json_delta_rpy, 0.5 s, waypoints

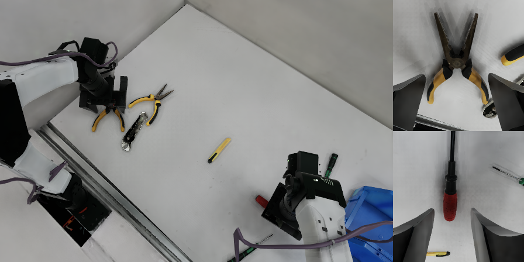R 331 -140 45, -1 -18 -98, -100 -8 2, 51. L 261 441 23, 14 12 -98, 62 -78 -1, 89. Camera 155 -24 759, 28 24 -93, 63 -77 -1

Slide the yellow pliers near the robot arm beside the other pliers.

{"right": {"position": {"x": -0.5, "y": -0.1, "z": -0.1}, "rotation": {"roll": 0.2, "pitch": -0.4, "yaw": 0.3}}, "left": {"position": {"x": -0.6, "y": 0.0, "z": -20.5}, "rotation": {"roll": -0.5, "pitch": 1.2, "yaw": -0.7}}}
